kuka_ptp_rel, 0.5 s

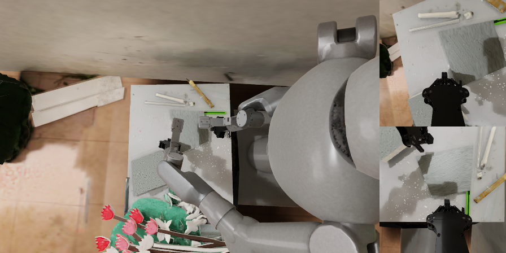R joints -27 4 -26 -99 19 40 -30, 252 -96 39, 45 3 -89, 5 -100 -1, 0. L joints -37 8 67 -48 15 14 -43, 437 -33 41, 14 -43 -89, -97 11 -20, 0. Camera 343 85 1283, 1 -15 -99, -100 -5 0

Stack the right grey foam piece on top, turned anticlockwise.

R: PTP_REL {A1 2.90, A2 1.43, A3 -2.30, A4 5.92, A5 3.57, A6 -5.02, A7 -1.99}
L: PTP_REL {A1 0.46, A2 -3.24, A3 0.27, A4 7.35, A5 0.43, A6 -3.96, A7 2.56}
